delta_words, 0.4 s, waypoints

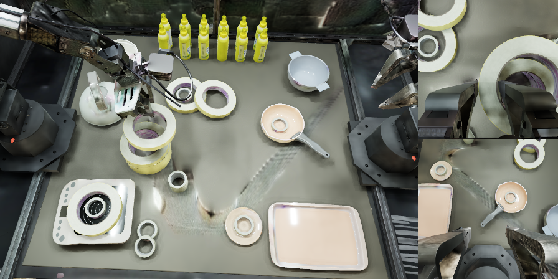R 340 462 351, -51 86 0, 0 0 100, 43. L -130 600 410, 38 92 0, 2 -1 -100, 24. Camera 730, 1 88 48, 100 -2 0

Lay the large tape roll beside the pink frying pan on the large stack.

R right 0 tipaway 0 open 1 L left 19 down 22 near 11 tipnear 1 cw 3 tipright 2 close 14
